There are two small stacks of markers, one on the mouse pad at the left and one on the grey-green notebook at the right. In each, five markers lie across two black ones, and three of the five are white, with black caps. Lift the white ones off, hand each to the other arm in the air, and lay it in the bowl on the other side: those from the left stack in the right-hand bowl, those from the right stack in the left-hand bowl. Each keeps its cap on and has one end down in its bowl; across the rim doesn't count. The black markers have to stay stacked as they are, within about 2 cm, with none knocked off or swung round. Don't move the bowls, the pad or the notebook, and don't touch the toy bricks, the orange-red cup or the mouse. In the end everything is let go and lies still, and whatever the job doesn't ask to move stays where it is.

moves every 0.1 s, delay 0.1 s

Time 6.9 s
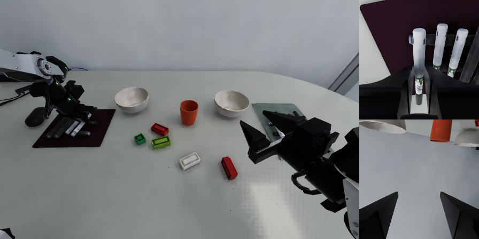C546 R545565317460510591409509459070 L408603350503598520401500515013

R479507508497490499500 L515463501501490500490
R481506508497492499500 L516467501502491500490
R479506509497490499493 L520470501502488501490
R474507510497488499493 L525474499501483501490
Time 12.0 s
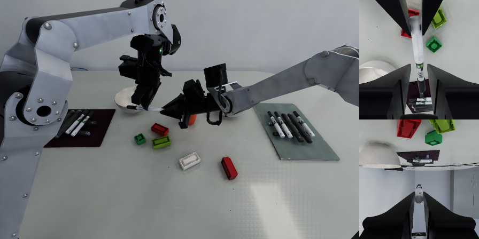C546 R485581340408536516482499402013 L472578342480598506472500404024

R539493507499509495490 L467504502500514501500
R539493507499509495490 L467506501500514501500
R539493506500509495490 L468506501500514501500
R539493506500509495490 L468506501499513501500
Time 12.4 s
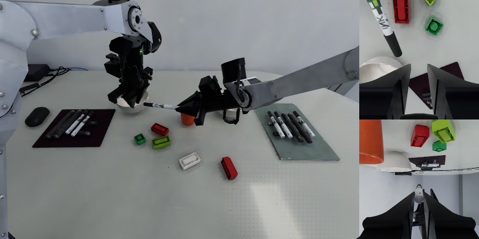C546 R499580342412542524473498404013 L461579344482598511451500413024

R539493506499509495490 L468506502499514500500
R539493507499509495490 L468507502500514500500
R540493507499509495490 L468507502500513500500
R540493507499509495490 L469507501500514500500
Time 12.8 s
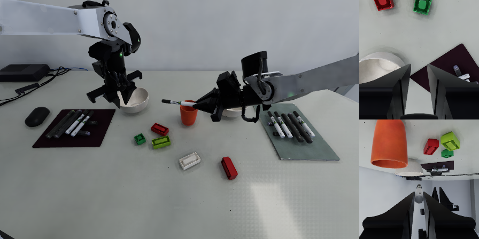C546 R513578344419548532463499407013 L449581345483597515433500426024

R539493507498509495490 L469507501500514500500
R539493507498509495490 L468507501499513500500
R539493508499509495490 L469507501499514500500
R539491510499509496490 L469507502500514500500
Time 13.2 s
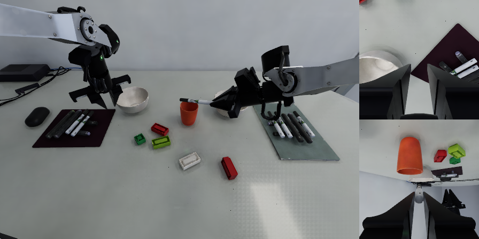C546 R528578345426555538453497412013 L439583347487597518418499443024

R538491510499509496490 L469507501500513500500
R539492511499510495490 L469508501500513500500
R539491511498510495490 L469509501499514500500
R539491510498509495490 L469510502499514500500
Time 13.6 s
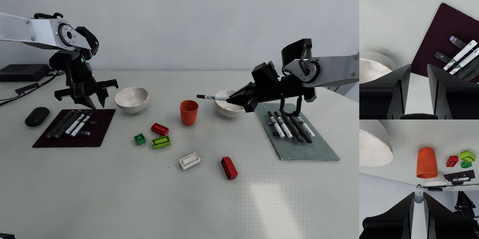C546 R542576348434560544443497418013 L428586348491597521407499463024

R539491511498509495490 L469511502500513499500
R539493511498509495490 L469512502500513499500
R538498512496512494490 L470514501499514500500
R537504512494514493490 L470515501499514500500
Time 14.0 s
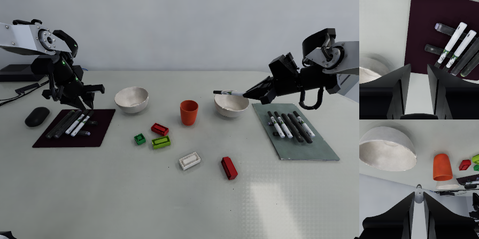C546 R556574352443566549433499425013 L417589350495597523401499484024

R527512510493516493490 L472518501499513500500
R520517509492517493490 L472520501499512500500
R507524508492517493490 L475523500498512500500
R499527507492515494490 L478524500498510499500
